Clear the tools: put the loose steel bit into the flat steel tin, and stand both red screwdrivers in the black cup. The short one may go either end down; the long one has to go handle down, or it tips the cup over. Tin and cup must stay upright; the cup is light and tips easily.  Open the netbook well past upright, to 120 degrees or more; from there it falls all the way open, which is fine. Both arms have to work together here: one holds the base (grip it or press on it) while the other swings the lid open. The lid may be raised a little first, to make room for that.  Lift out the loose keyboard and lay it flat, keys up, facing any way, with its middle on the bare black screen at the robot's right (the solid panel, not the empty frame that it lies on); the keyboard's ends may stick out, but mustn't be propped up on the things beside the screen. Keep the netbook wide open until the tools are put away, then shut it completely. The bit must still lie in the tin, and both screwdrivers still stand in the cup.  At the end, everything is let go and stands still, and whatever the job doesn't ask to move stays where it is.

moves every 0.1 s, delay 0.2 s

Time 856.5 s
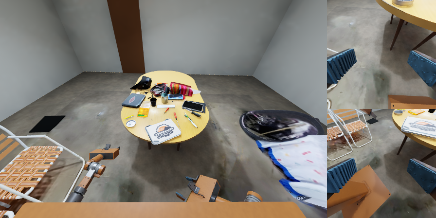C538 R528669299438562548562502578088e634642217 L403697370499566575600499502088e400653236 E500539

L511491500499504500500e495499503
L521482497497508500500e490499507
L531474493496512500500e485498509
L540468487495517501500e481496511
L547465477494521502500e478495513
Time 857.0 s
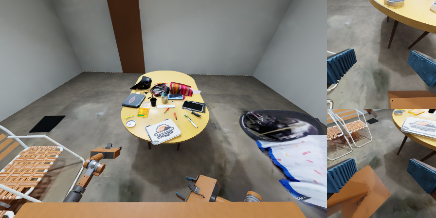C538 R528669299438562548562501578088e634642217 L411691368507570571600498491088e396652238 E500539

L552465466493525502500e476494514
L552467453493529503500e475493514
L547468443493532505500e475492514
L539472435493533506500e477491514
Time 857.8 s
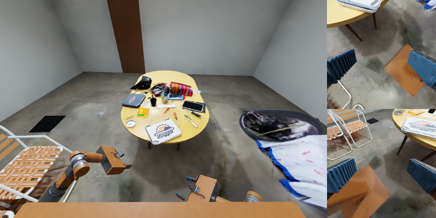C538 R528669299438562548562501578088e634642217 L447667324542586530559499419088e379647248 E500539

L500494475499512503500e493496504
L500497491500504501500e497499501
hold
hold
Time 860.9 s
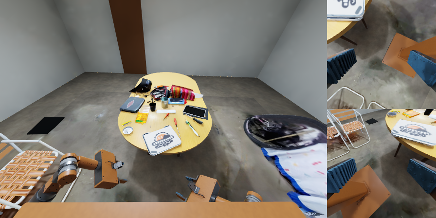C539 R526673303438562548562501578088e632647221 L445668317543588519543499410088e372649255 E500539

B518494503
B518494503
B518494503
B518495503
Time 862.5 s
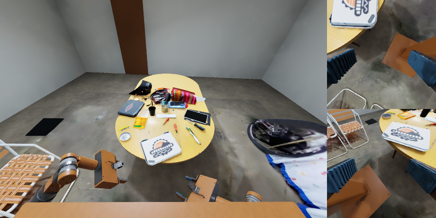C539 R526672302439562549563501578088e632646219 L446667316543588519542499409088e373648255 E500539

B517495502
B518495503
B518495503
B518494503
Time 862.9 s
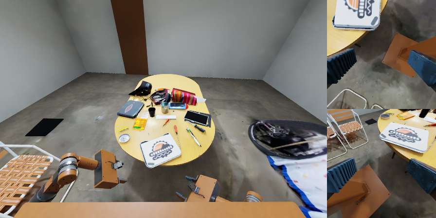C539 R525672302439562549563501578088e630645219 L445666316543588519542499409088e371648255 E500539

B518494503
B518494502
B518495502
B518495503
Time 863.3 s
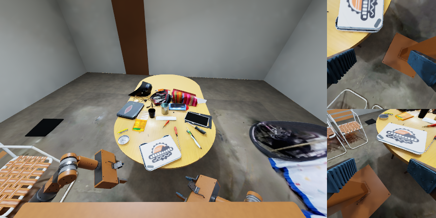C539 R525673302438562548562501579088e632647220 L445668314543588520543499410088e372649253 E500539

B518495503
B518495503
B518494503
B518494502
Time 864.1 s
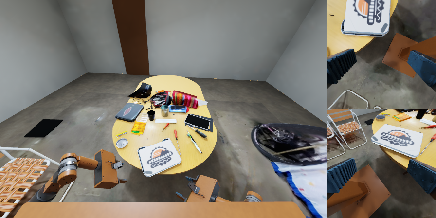C539 R526672296439562548563501578088e632646214 L446667310543588519542499409088e373648249 E500539

B518495503
B518495503
B518495503
B518494502
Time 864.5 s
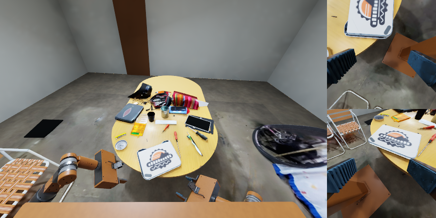C539 R527670305439562548563501578088e632644222 L447665319543588519542499409088e373646258 E500539

B518494502
B518494503
B518495503
B518495503
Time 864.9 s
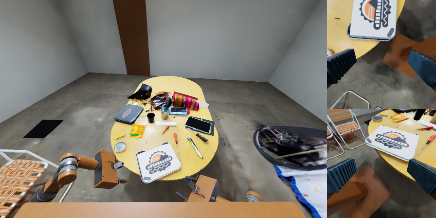C539 R526673301439562548563501578088e631646218 L446667315543588519542499409088e372649254 E500539

B518495503
B517495503
B517494502
B517494502
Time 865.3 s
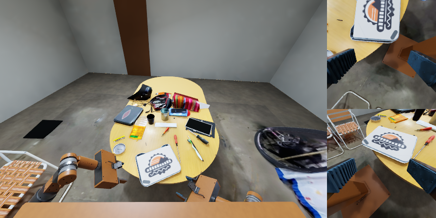C539 R526672303439562548563501578088e632645221 L446666317543588519542499409088e372648256 E500539

B518494502
B518495503
B518495503
B518495503
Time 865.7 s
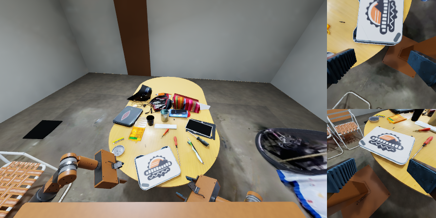C539 R524675305439562548563501578088e629648222 L443669319543588519542499409088e370651258 E500539

B518495503
B518495503
B518495503
B518494502
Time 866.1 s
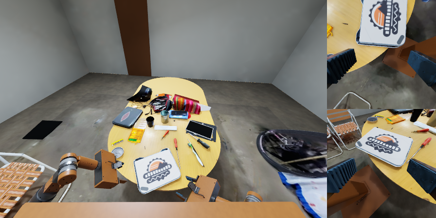C539 R525673304438562548562501578088e631647222 L444668317543588519543499410088e371649256 E500539

B518494502
B518494503
B518495503
B518495503
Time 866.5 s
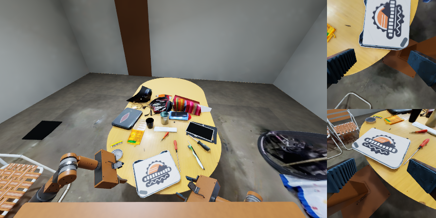C539 R525668299439562549563501578088e630641216 L445662313543588519542499409088e371644252 E500539

B518495503
B518495503
B518494502
B518494502
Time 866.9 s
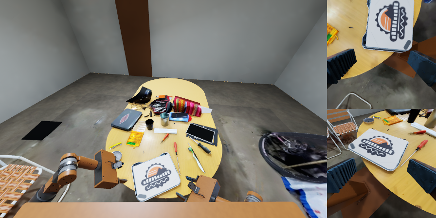C539 R527672302438562547561501579088e634645221 L446667314543588520544499410088e374648252 E500539

B518494503
B518495503
B518495503
B517495503
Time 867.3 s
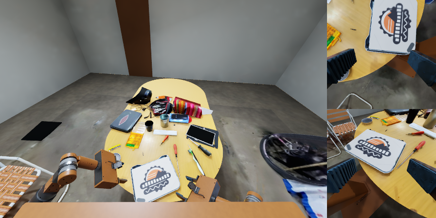C538 R523670307439562549563501578088e628644224 L443665321543588519542499409088e369646260 E500539

B517495502
B517495502
B518495502
B518494503
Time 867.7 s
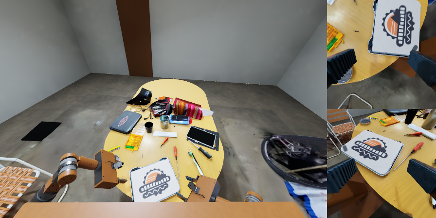C539 R525673301439562549563501578088e630646218 L445667315543588519542499409088e371649254 E500539

B518494503
B518494503
B518495503
B513496502
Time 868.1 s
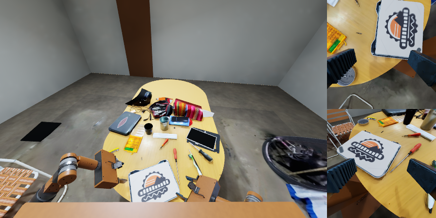C539 R526672303439562549563501577088e631645220 L446666318543588519542499409088e372648257 E500539

B508497501
hold
hold
hold
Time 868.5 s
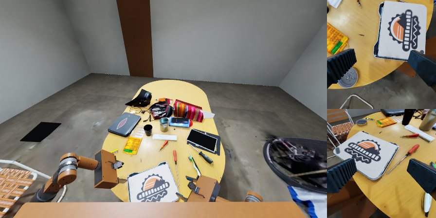C539 R525677297439562548563501578088e631651214 L445672311543588519542499409088e372653250 E500539

hold
B505498500
B510496500
B514494500
B516492500
B517492500
B516492500
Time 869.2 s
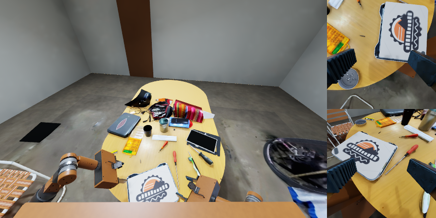C538 R527671304439562548562501578088e633644222 L447665317543588519543499410088e374647256 E500539

B516492500
B516492500
B516492500
B517492501
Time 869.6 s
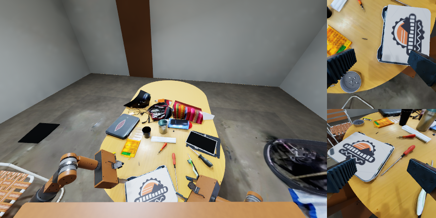C539 R522672303439562548563501578088e628646220 L442667317543588519542499409088e368648256 E500539

B517492500
B517492500
B516492500
B516492500
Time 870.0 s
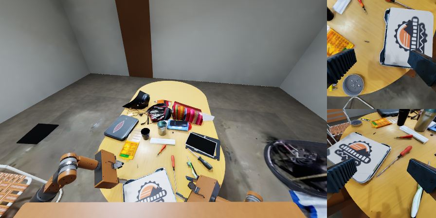C539 R525671302439562548563501578088e630645219 L445666315543588519542499409088e371647255 E500539

B512494500
B508496500
hold
hold
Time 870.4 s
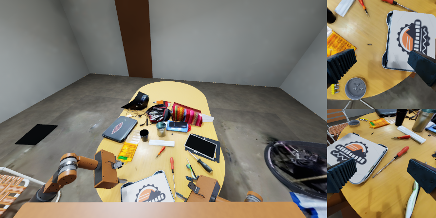C538 R529667303439562549563501578088e634640219 L449661317543588519542499409088e375643256 E500539

hold
hold
R500501502500502500500e497501498
R499505509500505499500e488505498
R496510517499508499500e477510499
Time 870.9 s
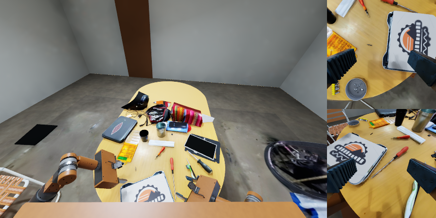C538 R529667303440562550564500577088e632641219 L448661316543588519542499409088e375643256 E500539

R494513524498512499500e466513499
R493515528497515499500e457515498
R491516529497518500500e449514498
R491517529496520499500e443512497
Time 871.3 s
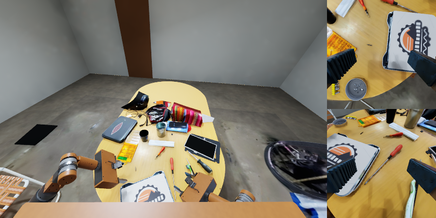C538 R528671311449565557574500567088e622645219 L448661316543588519542499409088e375643256 E500539

R490517526495521499500e438509498
R489514523495521500500e436505498
R488511518495520500500e437501498
R488509513495519499500e439497498
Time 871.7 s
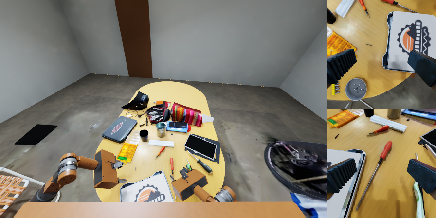C538 R525680324472570566592501538088e595649218 L448661316543588519542499409088e375643256 E500539

R488506508496518499500e444493498
R488502505496516500500e451491498
R489500502497512500500e459491499
R492499501498509500500e470492499
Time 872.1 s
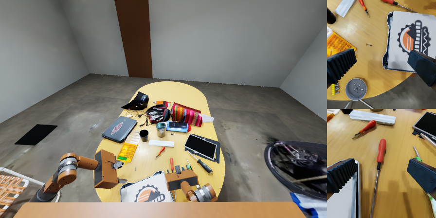C538 R522683329491574566599501512088e573647217 L448661316543588519542499409088e375643256 E500539

R495500500498505500500e482495500
R497500500e493498501
hold
hold
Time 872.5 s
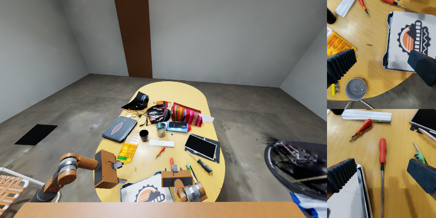C538 R520683329497576565600501504088e564645217 L448661316543588519542499409088e375643256 E500539

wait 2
R500502499500500500460
R501504499500500500460
R501506498500500500460
R501507497500500500460
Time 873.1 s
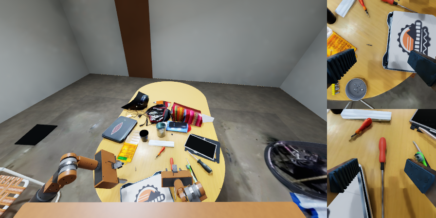C538 R520684329497576565600501503066e564645217 L448661316543588519542499409088e375643256 E500539

R501507497500500500466
R501506498500500500479
R501506498500500500491
R501506498
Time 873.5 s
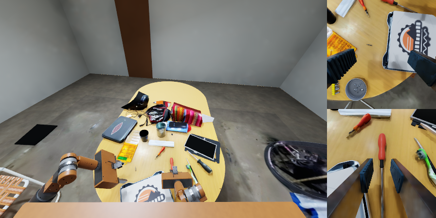C538 R520686328497576565600501503020e565645215 L448661316543588519542499409088e375643256 E500539

R501510498
R501513499
R501514500
R500515500
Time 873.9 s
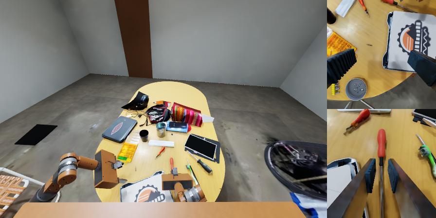C538 R520690327497576565600501503020e566645215 L448661316543588519542499409088e375643256 E500539

R500514500
R500510500
R500507500
R500503500500500499480
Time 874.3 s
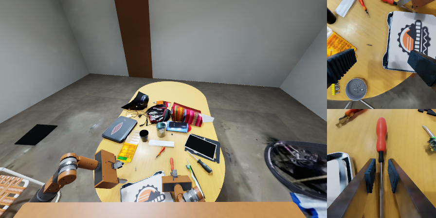C538 R520696327497576564600501503020e568646215 L448661316543588519542499409088e375643256 E500539

R501501499500500500480
R500500500500500500489
hold
hold
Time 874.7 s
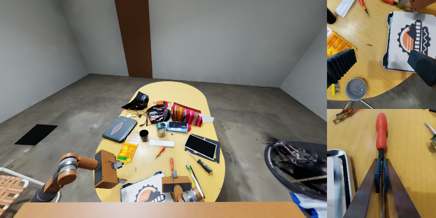C538 R521697327497576565600501503005e568646215 L448661316543588519542499409088e375643256 E500539

hold
R500494500
R500488500
R500486500
R500487500
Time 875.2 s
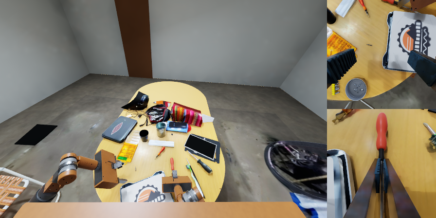C538 R521695326498577564600500503005e567646215 L448661316543588519542499409088e375643256 E500539

R499486500
R499485500
R500486500
R500487501
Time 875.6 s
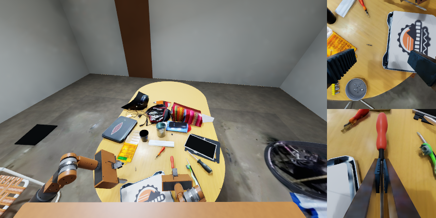C538 R521689327498576565600500503005e566645215 L448661316543588519542499409088e375643256 E500539

R499492501
R499498500
hold
hold
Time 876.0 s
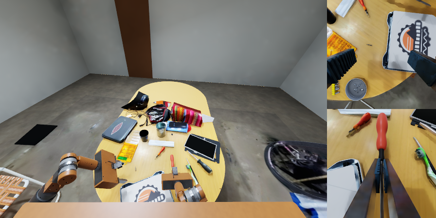C538 R520686327497576565600500504005e565645215 L448661316543588519542499409088e375643256 E500539

R500499501e501500500
R498499502501498499496e501501502
R496498505501495497496e501501504
R494497507501492495496e499502508
R492495510502491494496e499502510
R490495512503489493496e499502512
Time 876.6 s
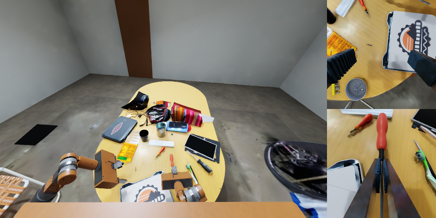C538 R519685328496576565599496510005e565645217 L448661316543588519542499409088e375643256 E500539

R488494513503487491496e500503515
R487492515503486490496e499503517
R486491517504484489496e499503519
R485490518505483488496e499502520
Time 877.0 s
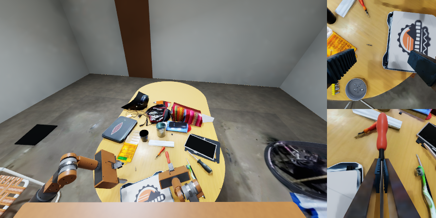C538 R514682334494574567594482528005e565646223 L448661316543588519542499409088e375643256 E500539

R484490519505482486496e499502521
R483489520506481485496e499502523
R482487521507480484496e499501524
R483486522507479483496e499500525
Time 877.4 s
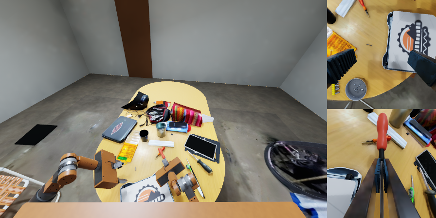C538 R508678341490570570577462550005e564647232 L448661316543588519542499409088e375643256 E500539

R483486522507479482496e499500527
R483486522507479482496e499499528
R482485522508479481496e498498528
R483484522509479480496e498497528
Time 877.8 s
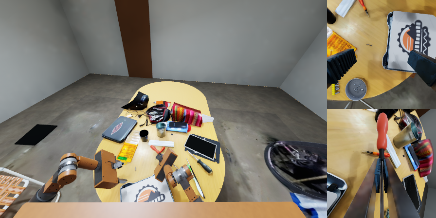C538 R500673350485567573545439565005e564647242 L448661316543588519542499409088e375643256 E500539

R483483522509479479496e498496528
R484483522509480479496e498495528
R485483521509481479496e498494528
R486483521509481479496e499494527
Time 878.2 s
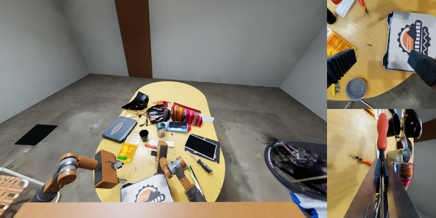C538 R493667359481562576502423564005e563646254 L448661316543588519542499409088e375643256 E500539

R486483521510481479496e499493526
R487484520510482479496e499492525
R488484519509483479496e498492525
R489484518509484480496e498491524
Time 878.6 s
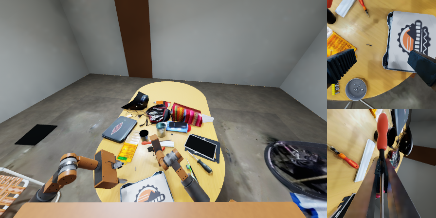C538 R487660367479558579460421547005e563643265 L448661316543588519542499409088e375643256 E500539

R490484518509485480496e499491523
R491486517508487481496e498491521
R492486515507488483496e498491519
R493486514507488484496e499492518
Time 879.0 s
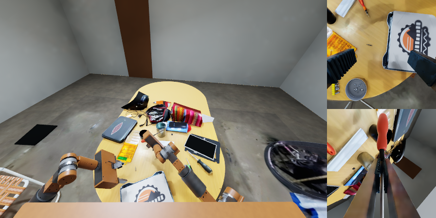C538 R483654375478555581429434525004e562639274 L448661316543588519542499409088e375643256 E500539

R494488513507490485496e500492516
R495489511506491486496e499492514
R496490510505492488496e499493512
R496492509504494491496e500494510
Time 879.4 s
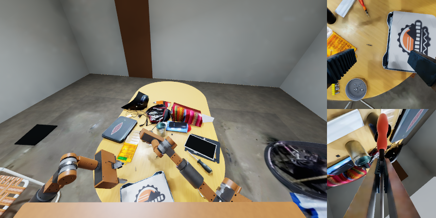C538 R480649380477552582413451507004e562636280 L448661316543588519542499409088e375643256 E500539

R497494506504495492496e500495508
R498495504503496494496e500497505
R499497503501498497496e500498503
Re500499502
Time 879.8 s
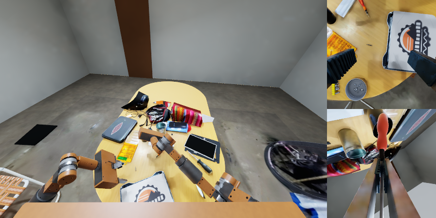C538 R479647382476551583408461497004e562634284 L448661316543588519542499409088e375643256 E500539

hold
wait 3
R499500506
R498500512
R498500514
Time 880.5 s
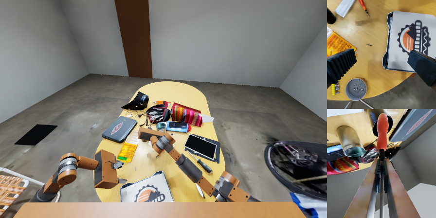C538 R479647383476551583407462497004e561633285 L448661316543588519542499409088e375643256 E500539

R498500514
R498500514
R498500514
R498505511
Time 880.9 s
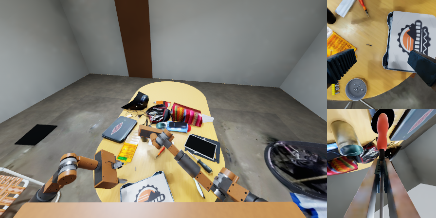C538 R478647389476551583407462496004e560631288 L448661316543588519542499409088e375643256 E500539

R498509508
R498511508
R498511508
R497511507
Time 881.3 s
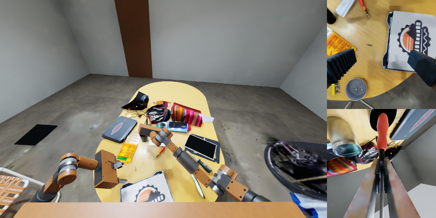C538 R477649393476551583408462497004e559629290 L448661316543588519542499409088e375643256 E500539

R498513504
R498513501
R499514500
R499515500
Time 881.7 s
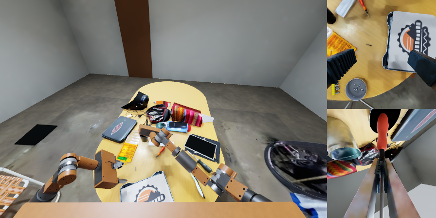C538 R476654396476551583408462497004e558628291 L448661316543588519542499409088e375643256 E500539

R499515500
R499514500
R498513500
R496514500
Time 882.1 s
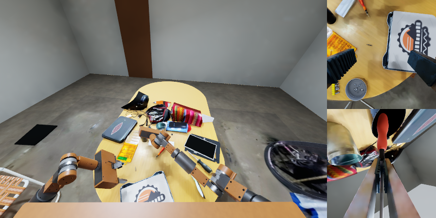C538 R476659396476550583408462497004e558629290 L448661316543588519542499409088e375643256 E500539

R496514501
R496513501
R497513501
R497512500
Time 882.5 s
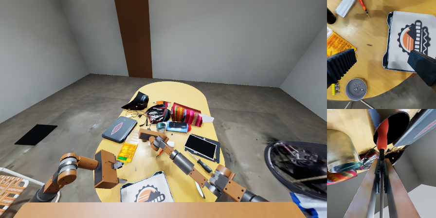C538 R474666396476551583408462497004e556628289 L448661316543588519542499409088e375643256 E500539

R498508500
R498505500
R498505501
R498503501500500500526
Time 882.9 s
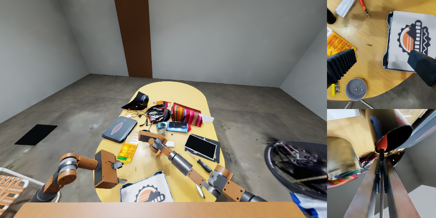C538 R473670396476551583407462497004e555628289 L448661316543588519542499409088e375643256 E500539

R499501500500500500526
R500500499500500500520
R500500500500500500508
hold
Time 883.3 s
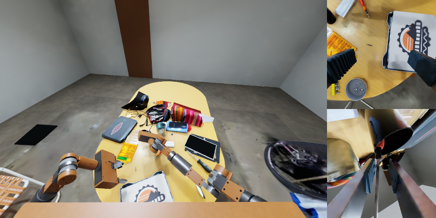C538 R473671397476551583407462497030e554628289 L448661316543588519542499409088e375643256 E500539

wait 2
R501499496
R501498493
R501497493
R502498494
